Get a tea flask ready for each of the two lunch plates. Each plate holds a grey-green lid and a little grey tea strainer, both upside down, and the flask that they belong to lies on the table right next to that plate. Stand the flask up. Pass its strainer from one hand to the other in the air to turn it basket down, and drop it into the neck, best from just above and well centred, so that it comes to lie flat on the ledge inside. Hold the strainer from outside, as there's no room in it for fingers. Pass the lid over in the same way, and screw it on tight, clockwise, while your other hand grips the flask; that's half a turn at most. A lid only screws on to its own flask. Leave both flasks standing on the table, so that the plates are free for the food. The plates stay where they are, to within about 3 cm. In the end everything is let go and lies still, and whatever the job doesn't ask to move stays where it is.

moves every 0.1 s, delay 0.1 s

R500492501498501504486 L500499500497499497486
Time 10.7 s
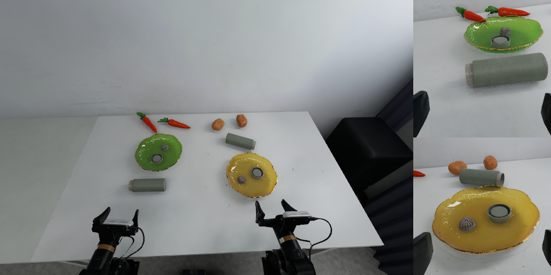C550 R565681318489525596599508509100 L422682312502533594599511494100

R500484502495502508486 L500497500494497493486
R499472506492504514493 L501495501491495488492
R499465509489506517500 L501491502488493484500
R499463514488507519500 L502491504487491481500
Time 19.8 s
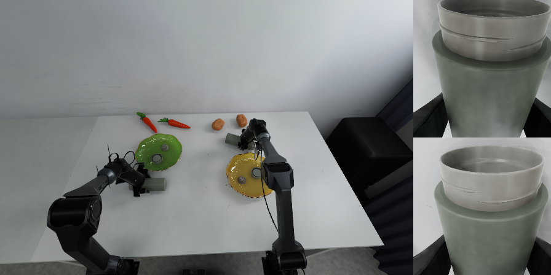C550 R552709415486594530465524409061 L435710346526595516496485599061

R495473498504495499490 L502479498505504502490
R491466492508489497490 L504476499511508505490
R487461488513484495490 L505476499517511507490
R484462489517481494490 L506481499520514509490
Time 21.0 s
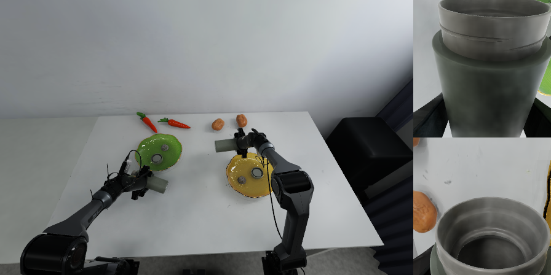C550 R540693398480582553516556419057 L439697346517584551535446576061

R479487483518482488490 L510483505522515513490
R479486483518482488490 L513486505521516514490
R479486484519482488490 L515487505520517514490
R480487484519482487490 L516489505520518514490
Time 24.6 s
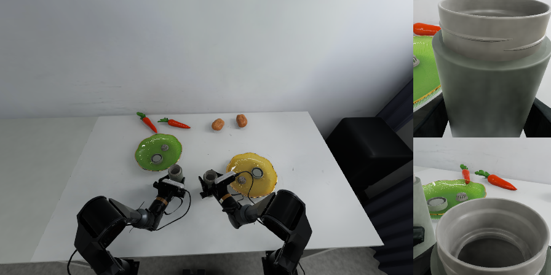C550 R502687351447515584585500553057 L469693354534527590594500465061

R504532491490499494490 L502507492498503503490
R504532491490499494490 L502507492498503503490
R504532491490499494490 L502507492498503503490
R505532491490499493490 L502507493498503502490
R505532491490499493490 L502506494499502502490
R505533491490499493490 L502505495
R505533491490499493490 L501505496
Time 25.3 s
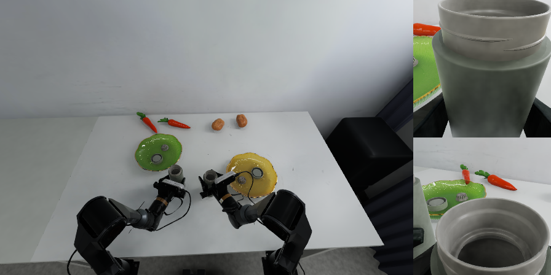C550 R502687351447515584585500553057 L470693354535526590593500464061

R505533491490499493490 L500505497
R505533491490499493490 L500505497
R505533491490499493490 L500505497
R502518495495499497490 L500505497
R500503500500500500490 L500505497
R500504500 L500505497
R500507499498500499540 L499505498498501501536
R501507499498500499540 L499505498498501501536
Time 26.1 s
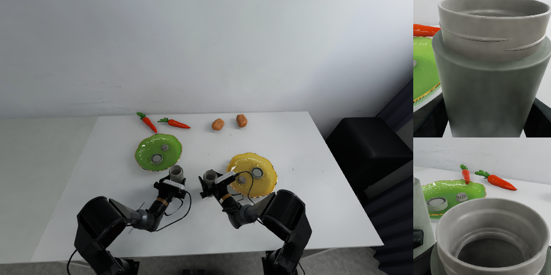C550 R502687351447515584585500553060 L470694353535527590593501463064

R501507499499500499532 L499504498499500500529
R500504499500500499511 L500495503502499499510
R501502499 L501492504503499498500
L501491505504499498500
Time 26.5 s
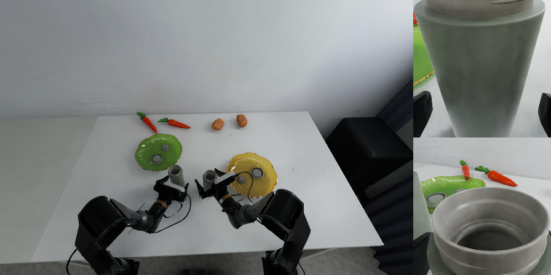C550 R502689351448517583585500553096 L470698351536533588592502462095

L501491505504499497500
R504494493497501503500 L498483499500500497500
R507488487493502506500 L495474493496501496500
R512481479488503511500 L491461485492502495500
R515477473485503514500 L488453481490503495500
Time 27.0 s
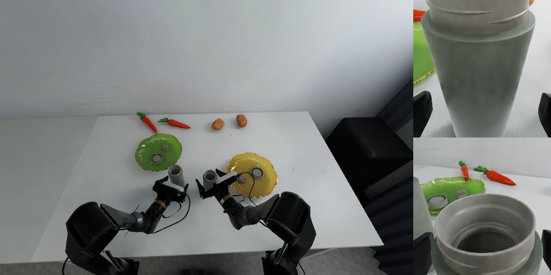C550 R504685348448519584586508551096 L469693347538537585592498460095

R514479474486503514500 L489450488492502496500
R512484477487502513500 L491449497496501497500
R510487479488501512500 L494445505500500496500
R506492485492500508500 L497456508503500496500
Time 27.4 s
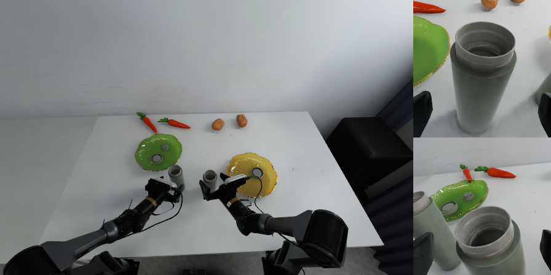C550 R507677340448524582584530545096 L466681342541546579590490458095

R504493485492499507500 L496457515503498498500
R502493482491498509500 L494453523502496498500
R502491479490498511500 L493446528502495498500
R500492477489497511500 L490454535499494500460
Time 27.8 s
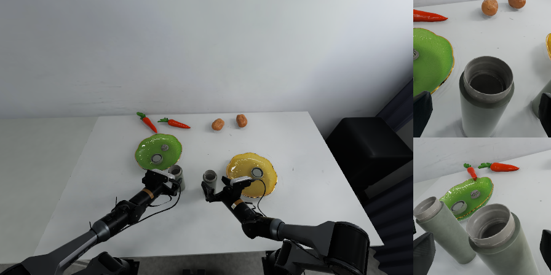C550 R509674336445526580581541542096 L465673345540548578591491458095

R499493477489497510500 L487464541496493502460
R498494477489496510500 L486473545494492504467
R499497484492497507500 L489481533496494502486
R499497484492497507500 L489486534496494502495
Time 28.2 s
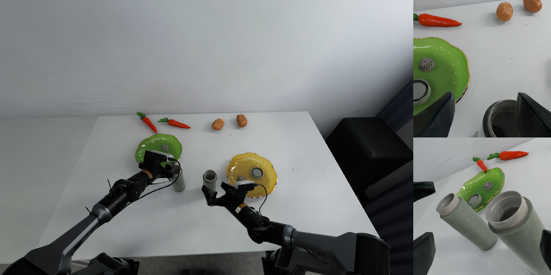C550 R508670329440528574574555539096 L461665356533556576593492465052

R499495482491496508500 L487489540495494502500
R499494478490496509500 L485489547494493503500
R499497483492497506500 L489488535497495502500
R499497484492496506500 L489491535497495501500
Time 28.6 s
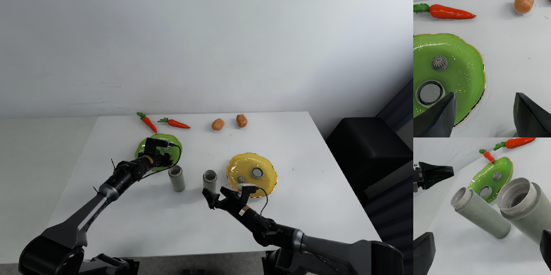C550 R508668323435530569567566534096 L458666366526566570595494470050

R498495483492496507500 L487494540496494502500
R498493481490495509500 L484497546494494503500
R498495486493497506500 L487495535497495502500
R497494487492496506500 L488499533496495502500
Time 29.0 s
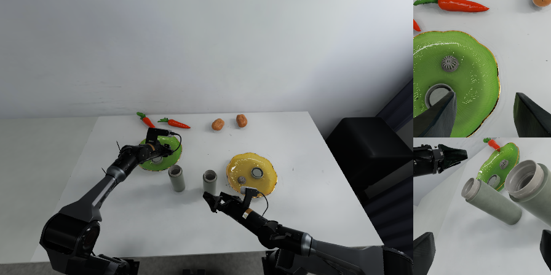C550 R507666318430531564560575529096 L454669377521574564597495475050

R496491488492497507500 L488503536495496502500
R494487486490496508500 L485507542493495503500
R496488491494497506500 L487502532496496502500
R495487492493497506464 L488506529496497502500
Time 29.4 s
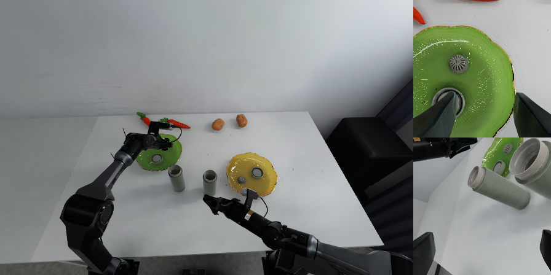C550 R506663313425533557552583520096 L450676387515583554598496479050

R494485493491498507464 L489511530494497502500
R493482492489498509479 L488517534493497503500
R495486494492499507500 L489511526495497503500
R494486497492499507500 L489514522495497503500
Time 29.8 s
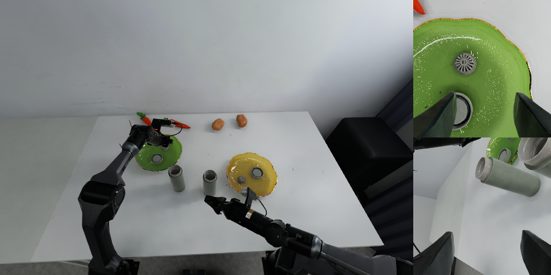C550 R505660311422534552547588512060 L448683393512589545598497480050

R493484498491499507500 L490517523495497503500
R491481499488499508500 L490523525493497503500
R494487499491499506500 L490514519496497501500
R491484501489499507500 L491513516497498501500
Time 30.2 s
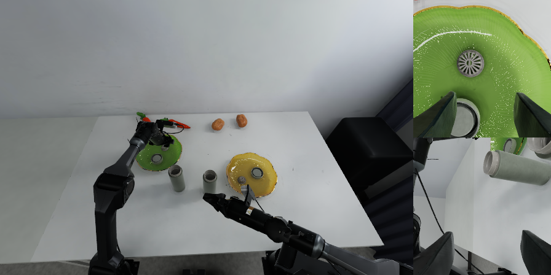C550 R503655310419534548540592502060 L446694397508594534598499481050

R488480504485499509500 L492513517498498501500
R483473509481499511500 L494505516
R480472512479499512500 L494499512
R479472514479498512500 L494491510504498500500
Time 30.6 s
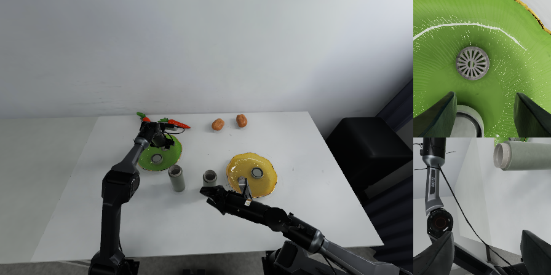C550 R499647312416533542530594486060 L445701398506596526598499481050

R479472515479497512500 L495486511505498499500
R479472515479496513500 L495486511505498499500
R479471516480495513500 L495487511505498499500
R479471515480493514500 L495488511505498499500
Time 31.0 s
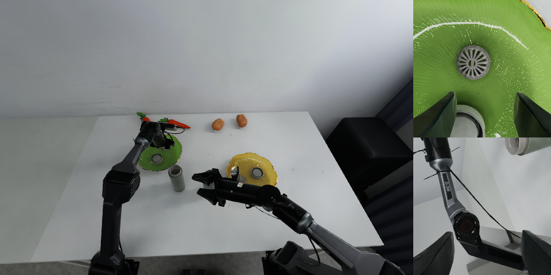C550 R492638318411532533519591463060 L445701398505596526598500481050

R479470515481492514500 L495489511505498499500
R480470514482490514500 L495488511505498499500
R481472513484489513500 L495488510505498499500
R487479509488491510500 L495488510506498499500
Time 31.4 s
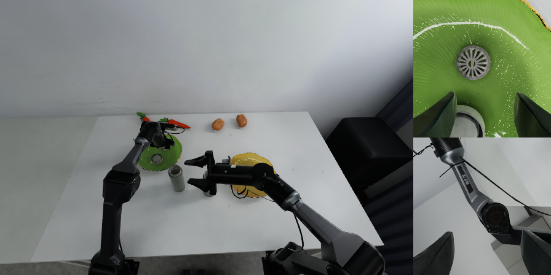C550 R485628325405524518510582443060 L445701398505597525598500481050

R489482506491492509500 L495488511506498499500
R490484506492493508500 L495488511505498499500
R491484506493493507500 L495487511506498499500
R492486505494494506500 L496487511506498499500
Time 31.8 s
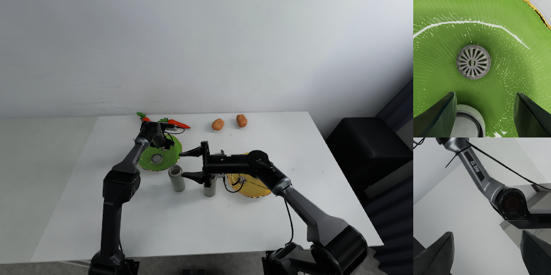C550 R482623327402518509508576436060 L445702398505597525598500481050

R494489503495495505500 L496488511506498499500
R495490503496495505500 L496488511506498499500
R496490503497495505500 L496488511506498498500
R496490503497495505500 L496487511506498498500
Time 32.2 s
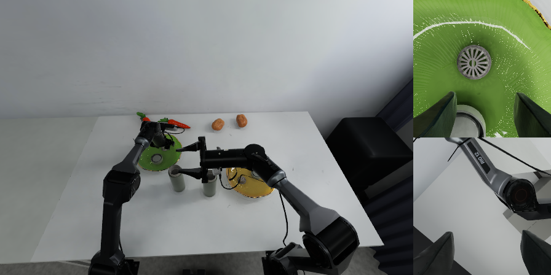C550 R480621329401514504508573432060 L445702398505597525598500481050

R496490503497495505500 L496488511506498498500
R497491502498496504500 L495488511506498499500
R498494501499498502500 L495488511506498499500
R499496500 L495487511506498499500
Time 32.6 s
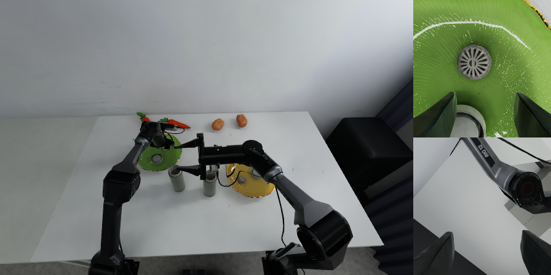C550 R479619330401510500508571430060 L445702398505597525598500481050

R500496499 L496487511506498498500
R500497499 L496488511506498498500
R500497500 L496487511506498498500
R500497499 L496488511506498499500
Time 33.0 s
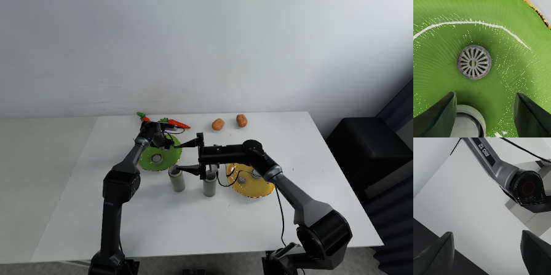C550 R479618330401510500507571429060 L445702398505597525598500481050

R500497499 L495488511506498499500
R500497499 L495487511506498499500
R500497500 L496487511506498498500
R500497499 L496488511506498498500
R500498499 L496488511506498498500
L496488511506498499500
L495487511506498499500
L495487511506498499500
L496487511506498498500
L496487511506498498500
L496488511506498498500
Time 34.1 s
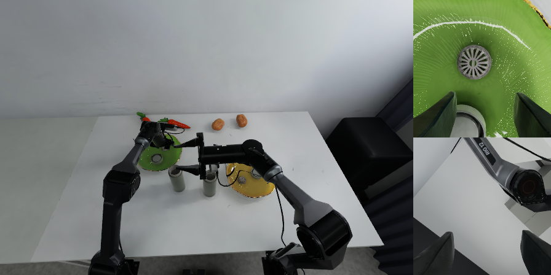C550 R479618330400510499508571430060 L445702398505597525598500481050

L496487511506498499500
L495487511506498499500
L495487511506498499500
L496487511506498498500
L496487511506498498500
L496488511506498498500
L496488511506498499500
L496488511506498499500
L495496516506498499500
L494505520507497498500
L494510524507497498500
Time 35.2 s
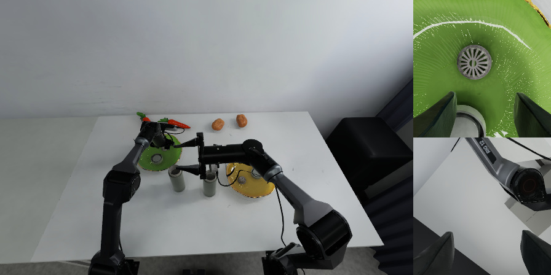C550 R479618330400510499508571430060 L445703398505597525598500481050

L494509525508497498500
L495506523507497498500
L495500522508498498500
L496494520508498498500
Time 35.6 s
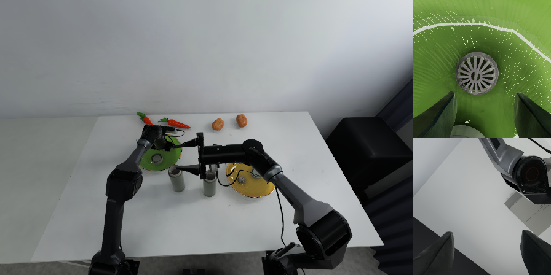C550 R479618330400510499508571430060 L444711401504597525598500482050

L496492519508498498500
L497492519508498498500
L497493519508498498500
L497494519507498498500
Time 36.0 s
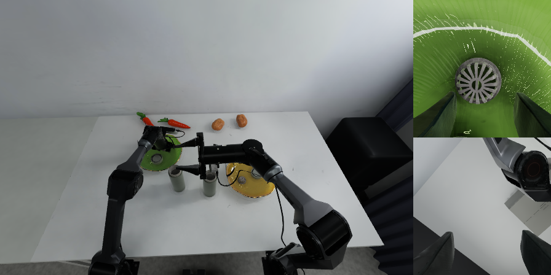C550 R479618330400510499508571430060 L444713402504597525598500482050

L497495519507498498500
L496494517507498498500
L496494514506498499500
L496494513506498499500
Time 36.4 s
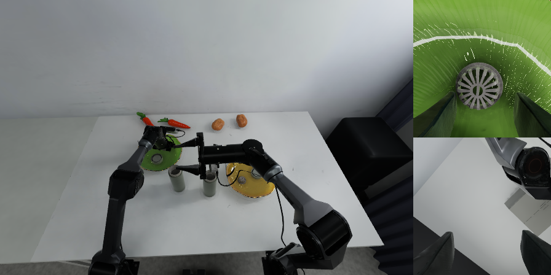C550 R479618330400510499508571430060 L444713404505596527598500482050

L496494513506498499500
L496494513506498498500
L496494512505498498500
L496495511505498498500
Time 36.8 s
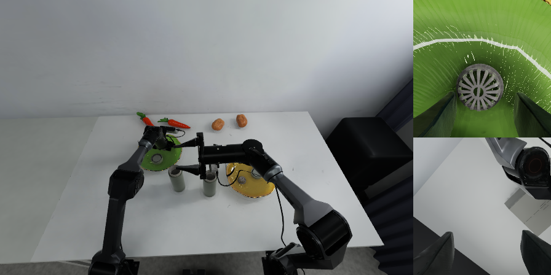C550 R479618330400510499508571430060 L444713404505596528598500482050

L496494511505498499500
L495494511505498499500
L495495511505498499500
L496495511505498498500
L496494511505498498500
L496494511505498499500
L495495511505498499500
L495495511505498499500
L496494511504498498500
L496495511504498498500
L496494510505498499500
L495494510504498499500
L495495510504498499500
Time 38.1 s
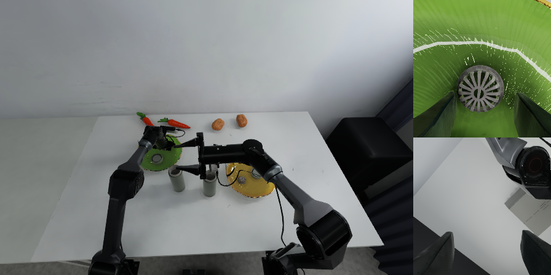C550 R479618330400510499508571430060 L444713405505596528598500482050

L496495510504498499500
L496494510504498499500
L496494509504498498500
L496494509504498498500
L496495509504498499500
L495495510504498499500
L494493511504498499500
L494492513504498499500
L493491514504498499500
L492491514504498499500
L492491513504498499500
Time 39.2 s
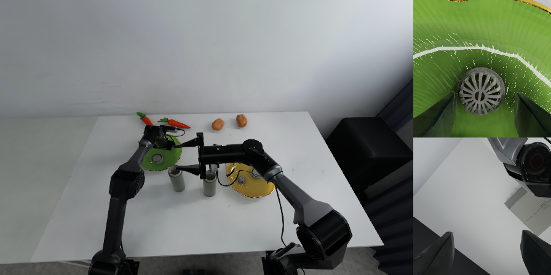C550 R479618330400510499508571430060 L444713406505596528598500483050

L493491511504498499500
L494491510504498499500
L494491510504498498500
L494491510504498498500
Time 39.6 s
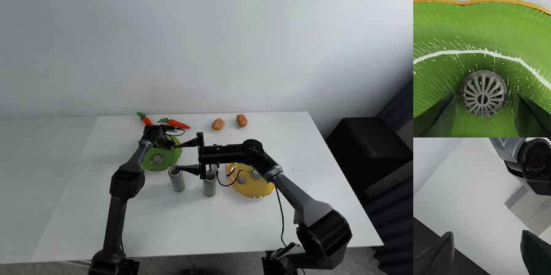C550 R479618330400510499508571430060 L443713407505596528599500483050

L494491510505498499500
L494491510505498499500
L494491510504498499500
L495491510504499499500
L495491510505499499500
L495491509505498499500
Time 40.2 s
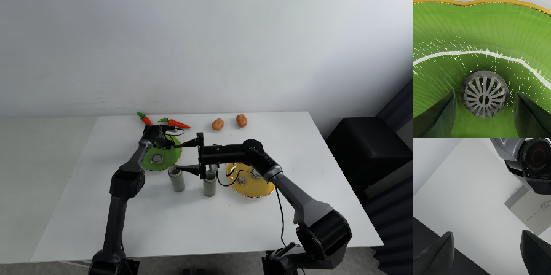C550 R479618330400510499508571430060 L443713407505596528599500483050

L494491509505498499500
L495491510505498499500
L495491510504499499500
L495491509504499499500
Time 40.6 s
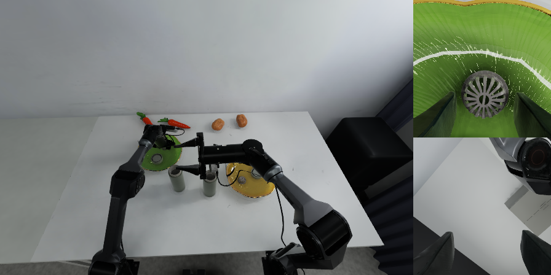C550 R479618330400510499508571430060 L443713407505596528599500483050

L495491509505499498500
L495491509505498499500
L494491510505498499500
L494491510504498499500
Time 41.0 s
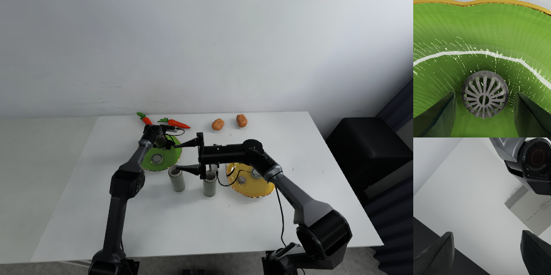C550 R479618330400510499508571430060 L443713407505596528599500483050

L495491509504499499500
L495491509504498499500
L495491509504498499500
L495491509504498499500
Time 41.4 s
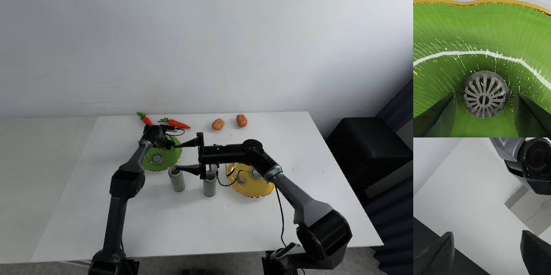C550 R479618330400510499508571430060 L443713407505596528599500483050

L495491509505499499500
L495491509505499498500
L494490510504498499500
L493488511504498499500
L494488511504498499500
L494488510505498499500
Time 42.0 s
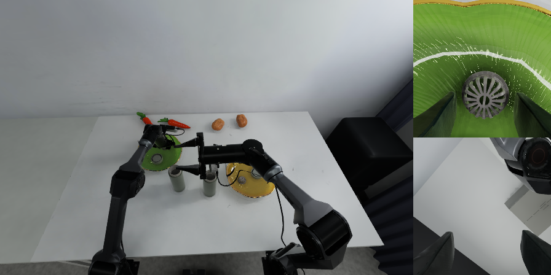C550 R479618330400510499508571430060 L443713407505596527599500483050

L494488510505498499500
L495488510505498498500
L495488510505499498500
L495488510505499499500
L494488510505498499500
L494488510505498499500
L494488510505498498500
L495488510505498498500
L494488510505498499500
L494488510505498499500
L494488510505498499500
L495488510505498499500
L495488510505498498500
L495488510505499498500
L495488510505499499500
L494488510505498499500
L494488510505498498500
L495488510505498498500
L494488510505498499500
L494488510505498499500
L495488510505498498500
L495488510505498498500
L494488510505498499500
L494488510505498499495
L495488510505498499495
L495488510505498499492
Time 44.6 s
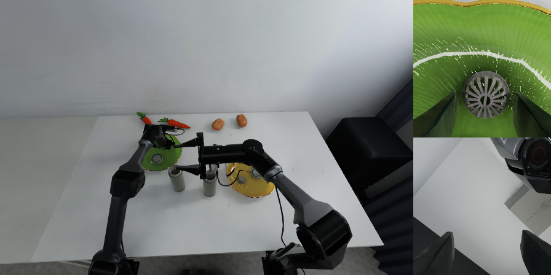C550 R479618330400510499508571430060 L443713407505596527599500483047

L495488510505499498492
L495488510505499498492
L495488510505498499492
L495488510505498499495
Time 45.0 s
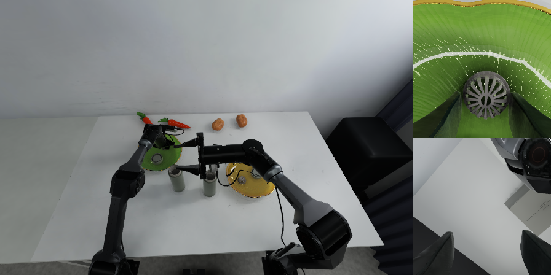C550 R479618330400510499508571430060 L443713407505596527599500483041

L496488510505498498495
L497476508505499497506
L497464506504499497500
L500449494503500491500
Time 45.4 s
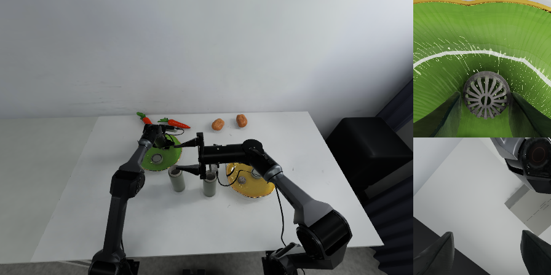C550 R479618330400510499508571430060 L443713406505596527599500483041

L504437482502501485500
L508432473503502479500
L510432469504502477500
L510434467505502476500
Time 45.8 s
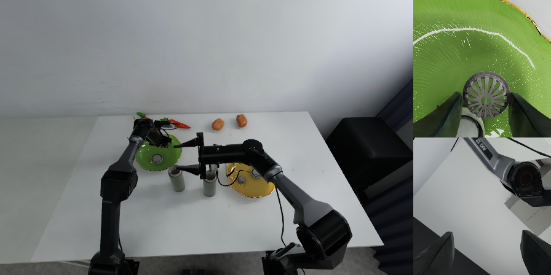C550 R479618330400510499508571430060 L445697398519595523597485481041

L511435468507501476500
L511436468509500476500
L510436469510499476500
L510436468512497476500
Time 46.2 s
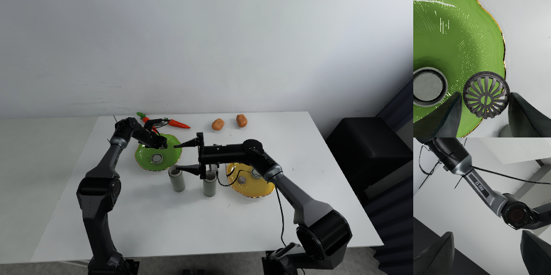C550 R479618330400510499508571430060 L451679382546586524588459478041

L510437468512496477500
L510438467513496477500
L510438466514496477500
L509440464515495477500
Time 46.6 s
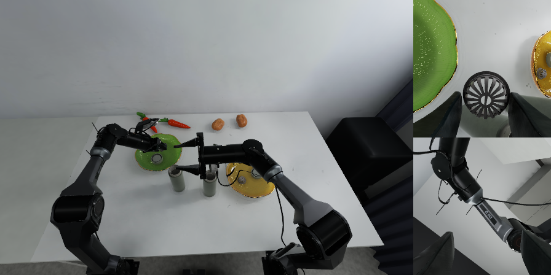C550 R479618330400510499508571430060 L456664369563572530578442476041

L509441463516494478500
L508442462517494478500
L508443462518494479500
L508445461518494479500
